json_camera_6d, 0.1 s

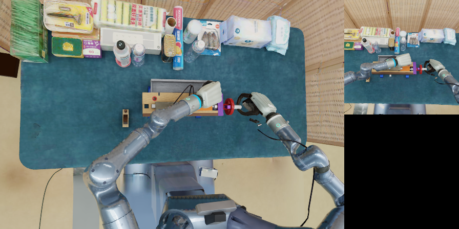R 277 -31 851, -87 14 47, -4 -98 20, 15, tips -15 99 110, -35 113 138, -40 78 98, -55 78 85, -68 79 71. L 131 -77 838, -14 -7 99, 97 -23 12, 0, tips -8 101 105, 11 105 140, 17 79 86, 33 80 75, 51 81 71. Camera 948, 20 -4 -98
{"right": {"position": [0.277, -0.031, 0.851], "rotation": [-0.490, -0.155, -0.858, -0.045, -0.978, 0.202], "gripper": 0.015, "thumb": [-0.015, 0.099, 0.110], "index": [-0.035, 0.113, 0.138], "middle": [-0.040, 0.078, 0.098], "ring": [-0.055, 0.078, 0.085], "little": [-0.068, 0.079, 0.071]}, "left": {"position": [0.131, -0.077, 0.838], "rotation": [-0.217, -0.971, -0.097, 0.967, -0.227, 0.118], "gripper": 0.000, "thumb": [-0.008, 0.101, 0.105], "index": [0.011, 0.105, 0.140], "middle": [0.017, 0.079, 0.086], "ring": [0.033, 0.080, 0.075], "little": [0.051, 0.081, 0.071]}}

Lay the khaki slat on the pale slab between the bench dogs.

{"right": {"position": [0.274, -0.023, 0.855], "rotation": [-0.488, -0.161, -0.858, -0.046, -0.977, 0.209], "gripper": 0.000, "thumb": [-0.015, 0.099, 0.110], "index": [-0.035, 0.112, 0.138], "middle": [-0.040, 0.078, 0.098], "ring": [-0.055, 0.078, 0.085], "little": [-0.068, 0.079, 0.071]}, "left": {"position": [0.127, -0.074, 0.844], "rotation": [-0.216, -0.972, -0.094, 0.965, -0.227, 0.134], "gripper": 0.000, "thumb": [-0.008, 0.101, 0.105], "index": [0.011, 0.105, 0.140], "middle": [0.017, 0.079, 0.086], "ring": [0.033, 0.080, 0.075], "little": [0.051, 0.081, 0.070]}}
